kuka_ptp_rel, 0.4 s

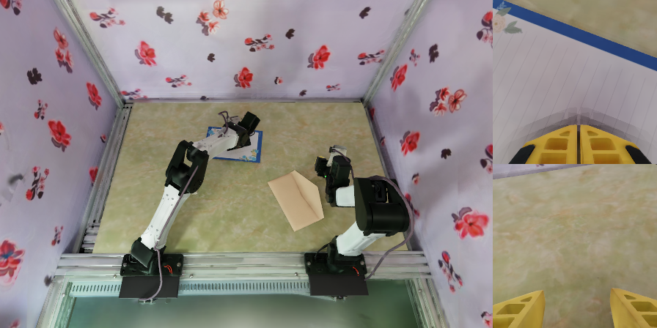R joints -2 91 21 43 4 6, 377 -328 66, 88 -10 -46, -14 -99 -5, 44. L joints -35 144 117 -40 -26 -46, 507 39 14, 54 17 -82, 28 -96 -1, 0. Camera -175 -1 960, 51 -1 -86, -1 -100 0

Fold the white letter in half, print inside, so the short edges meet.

R: GRIP(43.5)
L: PTP_REL {A1 -0.03, A2 0.07, A3 0.07, A4 -0.01, A5 -0.01, A6 -0.03}
